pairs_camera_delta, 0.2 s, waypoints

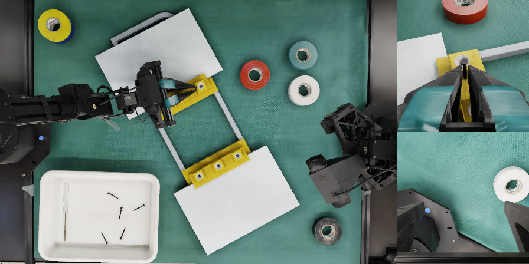R 276 23 670, -8 -1 100, -54 -84 -5, 70. L -17 -104 823, 89 -23 40, 25 97 2, 5. Camera 884, 2 2 -100

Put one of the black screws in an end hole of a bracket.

R: position x=+0 y=+0 z=+0 rotation rx=+0.0 ry=-0.1 rz=+0.1 grip=-1 | L: position x=+2 y=+0 z=-4 rotation rx=+0.1 ry=+0.6 rz=-0.2 grip=-5
